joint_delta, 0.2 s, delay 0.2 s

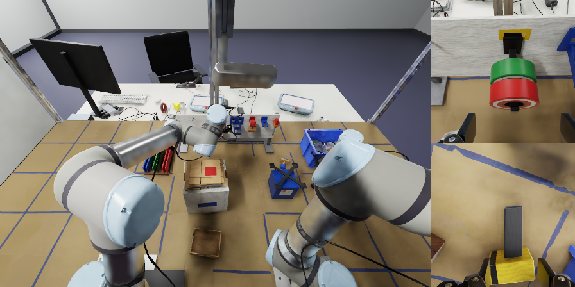R joints 53 -82 122 -140 -94 213, 466 -585 106, 7 -14 -99, 94 33 2, 55. L joints -116 -113 -92 -33 104 -22, 645 -14 252, 58 0 -81, 0 -100 1, 87. Camera -70 -12 926, 68 1 -73, 0 -100 0

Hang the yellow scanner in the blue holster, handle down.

R515540532432497515501 L500500500500500500501
